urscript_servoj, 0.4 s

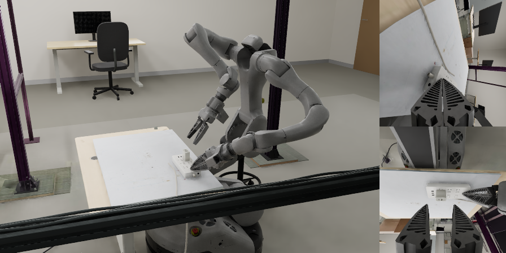R joints 34 13 -120 -137 0 -62 61, 359 84 139, 59 0 -81, 0 100 0, 77. L joints 123 50 -20 -112 -132 44 21, 401 205 41, 53 -63 -57, 37 -44 82, 0. Camera 950 1693 830, -32 -88 -34, -94 34 0
servoj([0.5941, 0.2309, -2.0991, -2.3913, -0.0075, -1.0907, 1.0644]) # right
rq_move(91) # right
servoj([2.1451, 0.8674, -0.3436, -1.9631, -2.3026, 0.7702, 0.3735]) # left
rq_move(255) # left

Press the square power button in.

servoj([0.6036, 0.2240, -2.0854, -2.4015, -0.0024, -1.0866, 1.0738]) # right
rq_move(90) # right
servoj([2.1468, 0.8679, -0.3418, -1.9582, -2.2954, 0.7714, 0.3675]) # left
